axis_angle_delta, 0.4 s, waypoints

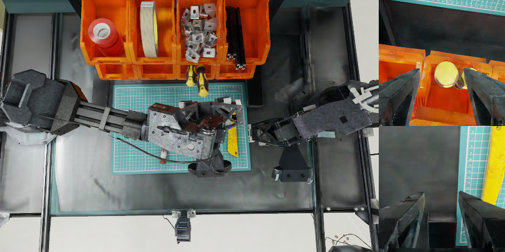R -92 -242 126, 3 -1 -100, -1 100 -1, 34. L -27 -57 227, 53 -10 -84, -6 99 -15, 42. Camera -179 0 798, 17 -3 -99, -1 -100 3

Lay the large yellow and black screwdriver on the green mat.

right position: 0.0 0.0 0.0; rotation: -0.31 0.56 -0.77 0.1; gripper: 3.4
left position: 1.2 0.2 -0.6; rotation: -0.83 0.00 0.55 4.1; gripper: 4.2
